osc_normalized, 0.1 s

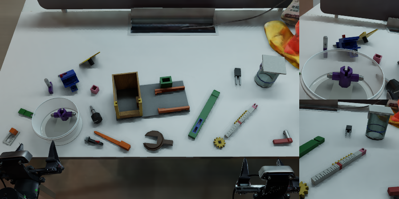R 245 -299 122, 98 3 -19, 4 -100 4, 88. L 245 331 142, 99 10 -10, 11 -98 14, 88. Camera -4 -5 852, 51 4 -86, 6 -100 0

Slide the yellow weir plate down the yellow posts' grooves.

[0.000, 0.000, 0.000, 0.000, 0.000, 0.000, -1.00, 0.021, -0.009, 0.019, 0.040, 0.086, -0.023, -1.00]
